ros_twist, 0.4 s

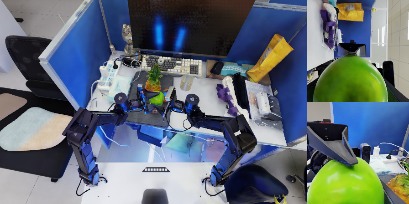R 356 -4 200, 36 93 -1, 93 -36 3, 78. L 353 -12 203, 24 -97 8, 3 8 100, 88. Camera -116 19 902, 54 -1 -84, 0 -100 1

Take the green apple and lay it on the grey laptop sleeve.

right_twist: {linear: {x: 0.000, y: 0.000, z: -0.001}, angular: {x: 0.00, y: 0.00, z: 0.00}}
right_gripper: {position: 0.037}
left_twist: {linear: {x: 0.000, y: 0.000, z: 0.001}, angular: {x: 0.01, y: 0.00, z: -0.01}}
left_gripper: {position: 0.048}
